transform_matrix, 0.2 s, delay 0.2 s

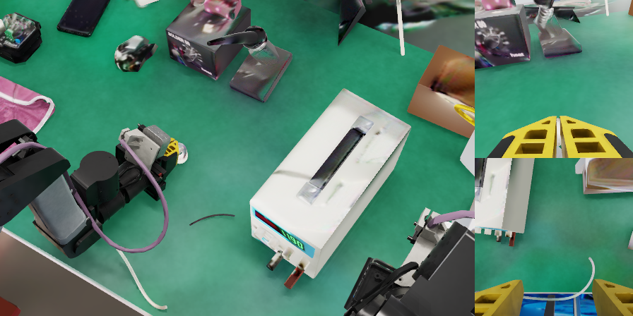R 283 -277 312, 49 0 -87, 0 -100 0, 52. L 440 153 47, 96 -17 -21, -18 -98 -6, 2. Camera 45 -201 947, 42 23 -88, 49 -87 0
right matrix: 0.871 -0.003 0.491 0.283 -0.001 -1.000 -0.004 -0.277 0.491 0.003 -0.871 0.312; gripper: 0.052
left matrix: 0.197 -0.183 0.963 0.440 -0.092 -0.982 -0.167 0.153 0.976 -0.056 -0.210 0.047; gripper: 0.002

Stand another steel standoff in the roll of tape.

right matrix: 0.872 -0.004 0.490 0.283 -0.001 -1.000 -0.005 -0.276 0.490 0.004 -0.872 0.312
left matrix: 0.245 -0.148 0.958 0.438 0.024 -0.987 -0.159 0.155 0.969 0.062 -0.239 0.040; gripper: 0.000
